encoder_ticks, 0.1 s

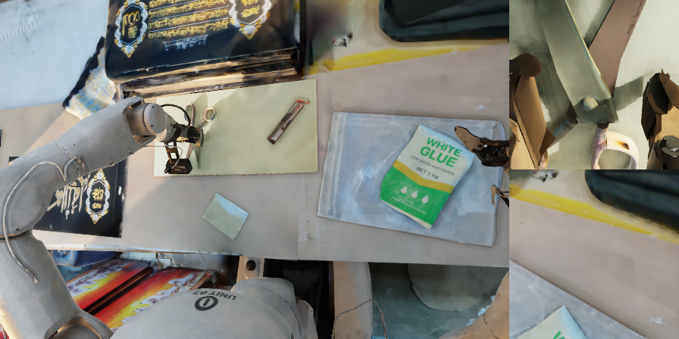R joints -88 -56 130 -107 -29 -40 55, 455 -442 237, 89 37 -27, 39 -92 2, 120. L joints -27 -70 67 -77 115 -14 38, 469 270 17, 0 1 -100, -1 100 1, 54. Camera 300 -199 818, 8 30 -95, 3 -95 -30
1042,1416,3526,833,1719,1593,2672,120,1745,1254,2815,1177,3358,1886,2476,54

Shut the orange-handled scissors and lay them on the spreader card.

1042,1416,3526,833,1719,1593,2672,120,1746,1253,2812,1177,3357,1887,2475,54
